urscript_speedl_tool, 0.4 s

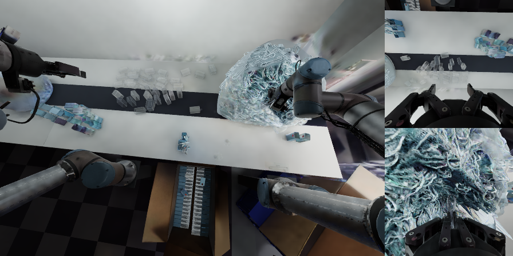R 434 629 363, 10 98 15, 46 9 -89, 9. L -488 346 350, 6 88 48, -100 2 9, 88. Camera 1432, -5 95 32, 100 5 0

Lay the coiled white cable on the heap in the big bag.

speedl(in_tool([-0.007, 0.003, 0.049, -0.02, -0.01, -0.02]), a=5) # right
rq_move(255) # right
speedl(in_tool([0.000, 0.000, 0.000, 0.00, 0.00, 0.00]), a=5) # left
rq_move(0) # left
